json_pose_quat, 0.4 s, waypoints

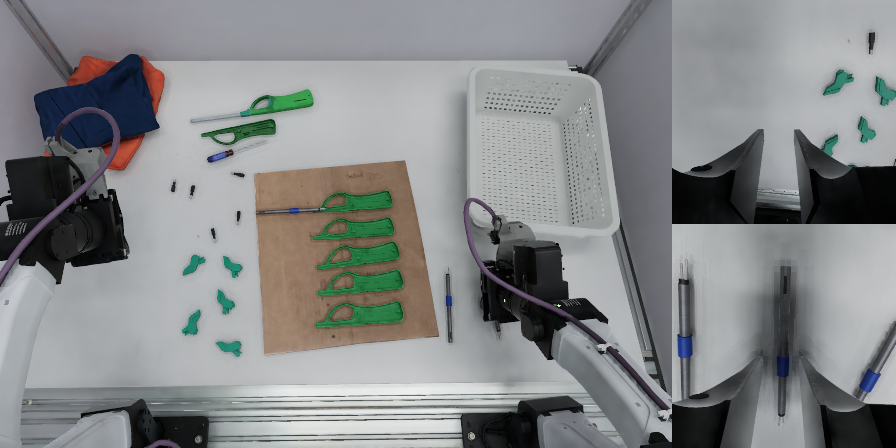R 223 -286 20, 47 5 -88, 11 -99 0, 32. L 276 346 151, 48 6 -88, 12 -99 0, 21. Camera 10 10 870, 39 -2 -92, -1 -100 1
{"right": {"position": [0.223, -0.286, 0.020], "rotation": [0.014, -0.968, -0.053, -0.244], "gripper": 0.032}, "left": {"position": [0.276, 0.346, 0.151], "rotation": [0.014, -0.967, -0.059, -0.248], "gripper": 0.021}}

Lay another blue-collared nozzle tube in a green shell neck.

{"right": {"rotation": [0.014, -0.968, -0.053, -0.246], "gripper": 0.000}, "left": {"gripper": 0.020}}
